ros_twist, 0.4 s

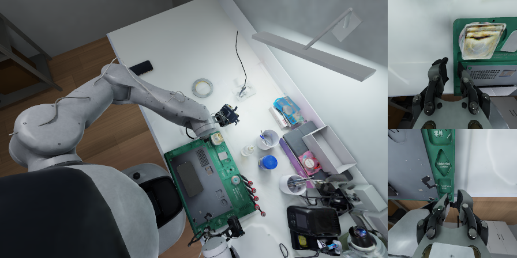R 217 -206 51, 0 5 -100, -6 -100 -5, 19. L 392 183 44, 10 0 -100, -6 -100 0, 19. Camera 251 9 911, 13 25 -96, 89 -45 0

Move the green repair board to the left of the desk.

right_twist: {linear: {x: 0.000, y: 0.000, z: 0.000}, angular: {x: 0.00, y: 0.00, z: 0.00}}
right_gripper: {position: 0.019}
left_twist: {linear: {x: 0.013, y: -0.009, z: -0.002}, angular: {x: 0.00, y: 0.00, z: 0.00}}
left_gripper: {position: 0.019}
